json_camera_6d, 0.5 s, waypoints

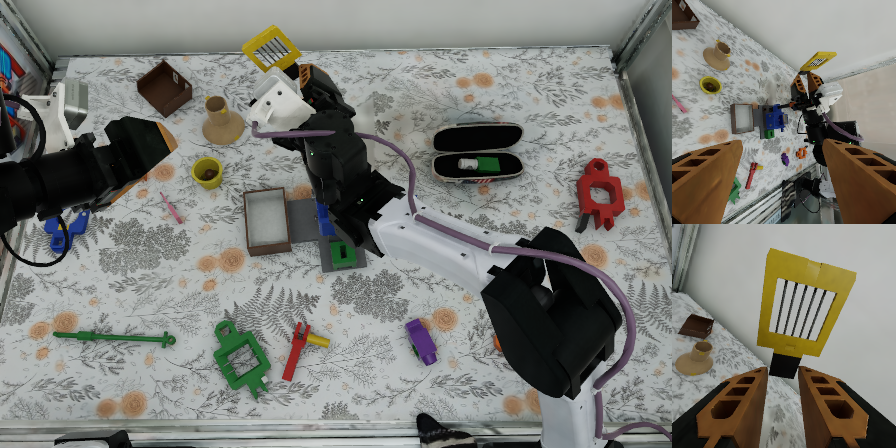R -55 -201 744, -30 -85 44, 73 -50 -47, 28. L -216 -75 616, 60 -30 74, 67 -31 -67, 78. Camera 845, -1 -42 -91
{"right": {"position": [-0.055, -0.201, 0.744], "rotation": [-0.614, -0.180, -0.769, 0.730, -0.500, -0.466], "gripper": 0.028}, "left": {"position": [-0.216, -0.075, 0.616], "rotation": [-0.430, -0.903, -0.013, 0.673, -0.311, -0.671], "gripper": 0.078}}

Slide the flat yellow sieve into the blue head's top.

{"right": {"position": [-0.127, -0.128, 0.726], "rotation": [-0.800, -0.013, -0.600, 0.564, -0.359, -0.744], "gripper": 0.014}, "left": {"position": [-0.217, -0.075, 0.619], "rotation": [-0.431, -0.902, -0.012, 0.677, -0.314, -0.666], "gripper": 0.078}}
